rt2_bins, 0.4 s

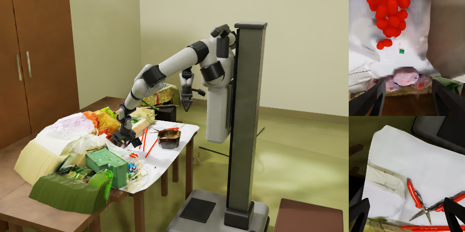R 249 -250 137, 0 0 -100, -36 93 0, 89. L 440 188 40, 31 -10 -94, 34 94 1, 55. Camera -436 1681 831, 34 -87 -34, -93 -37 0

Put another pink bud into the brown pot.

0 128 128 128 128 128 128 0 128 128 129 128 128 128 95
